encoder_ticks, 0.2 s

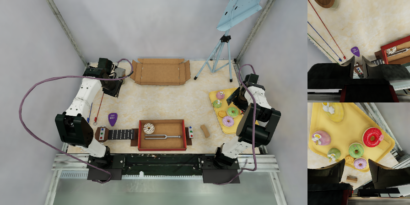R joints -23 92 64 -43 10 24, 295 -445 83, 21 -28 -94, -75 -66 2, 79. L joints -8 90 86 -65 6 16, 330 256 189, 34 -15 -93, -42 -91 0, 24. Camera -162 0 960, 50 4 -87, 1 -100 -4
1785,3090,2772,1555,2159,2319,79,1957,3073,3028,1309,2117,2224,24

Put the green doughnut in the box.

1780,3106,2746,1607,2149,2321,80,1957,3073,3028,1309,2117,2224,24
